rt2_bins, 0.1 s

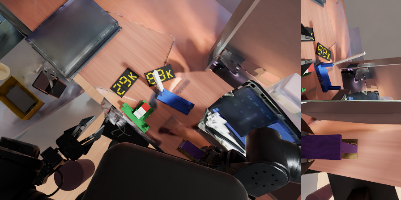R 167 -146 103, 6 16 -98, -94 33 0, 34. L 159 207 180, 87 -42 -25, -46 -88 -14, 33. Camera 154 28 853, 19 6 -98, 31 -95 0

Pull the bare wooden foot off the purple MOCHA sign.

0 128 128 128 128 128 128 255 128 128 128 128 128 128 174
